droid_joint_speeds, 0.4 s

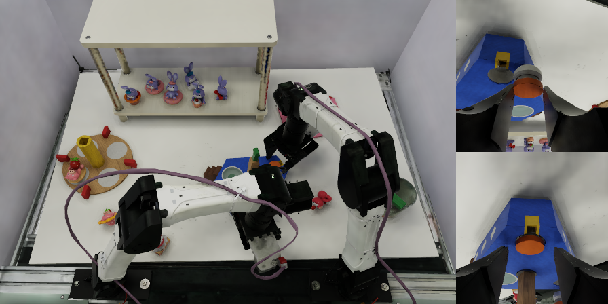R joints 22 114 94 -70 -2 71, 324 -137 84, -1 3 -100, -76 -65 -1, 55. L joints -74 119 107 -84 -1 86, 138 -40 107, -1 11 -99, -34 93 11, 35. Camera -178 -6 942, 53 1 -85, 1 -100 -1

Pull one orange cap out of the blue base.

[0.00, 0.03, -0.14, 0.11, -0.01, 0.00, 0.33, -0.09, -0.30, -0.89, 0.73, 0.00, -0.67, 0.71]
